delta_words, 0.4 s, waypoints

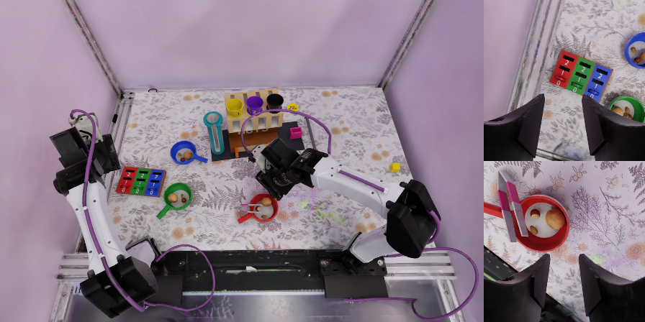R 90 846 387, -31 91 27, 65 0 76, 37. L -413 723 429, -24 65 72, 96 5 27, 46. Camera 967, -2 86 50, 100 2 0

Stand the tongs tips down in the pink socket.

R close 1 L right 4 up 13 away 1 tipaway 1 cw 6 tipright 3 open 1
